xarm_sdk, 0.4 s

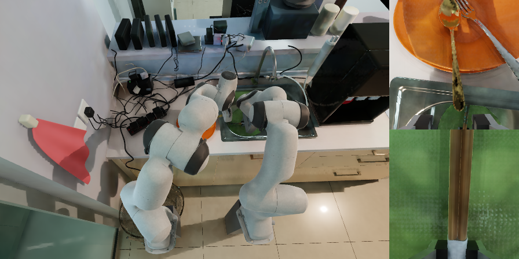R 565 -312 -113, 1 40 -92, -100 5 1, 13. L 513 -145 135, 1 0 -100, 100 8 1, 32. Camera -143 48 1095, 50 -2 -87, -9 -100 -2
right.set_servo_cartesian([565.2, -312.4, -112.9, 179.6, 23.4, -92.9])
right.set_gripper_position(141)
left.set_servo_cartesian([512.7, -145.0, 134.7, 179.4, 0.1, 94.6])
left.set_gripper_position(350)

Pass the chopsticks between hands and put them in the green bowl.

right.set_servo_cartesian([569.5, -311.2, -118.9, 179.6, 24.3, -93.0])
right.set_gripper_position(0)
left.set_servo_cartesian([513.5, -145.7, 134.6, 179.7, -0.1, 95.2])
left.set_gripper_position(345)
